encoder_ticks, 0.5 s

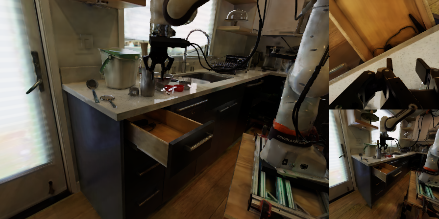R joints -2 -3 10 -123 -7 125 56, 543 54 146, 7 -9 -99, 71 71 -1, 37. Camera 137 734 294, 43 -83 -36, -87 -48 6
2026,2015,2156,645,1968,3467,2687,37

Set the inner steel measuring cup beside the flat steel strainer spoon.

2045,2174,2167,823,1805,3429,2959,23
